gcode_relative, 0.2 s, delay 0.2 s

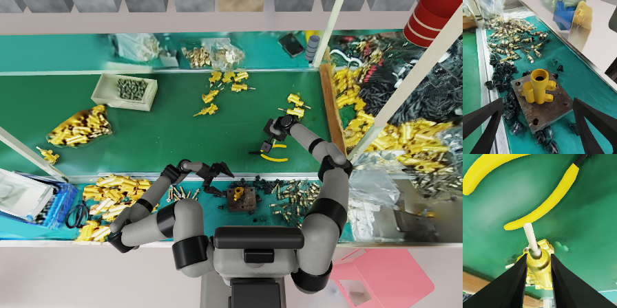R 573 -141 69, 25 -17 -95, 52 86 -2, 27. L 310 80 106, -36 -84 -41, -92 39 0, 84. Camera -114 44 1196, 46 2 -89, 2 -100 -1

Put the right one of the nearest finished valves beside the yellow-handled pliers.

T1 G91 G1 X-3.6 Y28.8 Z0.3 A0.0 B0.0 C4.4 S0.0
T2 G91 G1 X0.1 Y0.4 Z-0.2 A0.0 B0.0 C0.0 S84.0
